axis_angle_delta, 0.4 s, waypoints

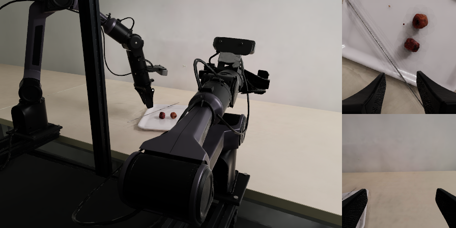R 188 -278 227, 99 12 -9, 12 -99 -7, 100. L 302 75 66, 16 -15 -98, -68 -73 1, 45. Camera -515 -461 380, 83 44 -35, 48 -88 0

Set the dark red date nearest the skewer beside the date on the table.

left position: 1.0 -3.1 -0.2; rotation: 0.36 -0.10 -0.93 1.9; gripper: 4.5
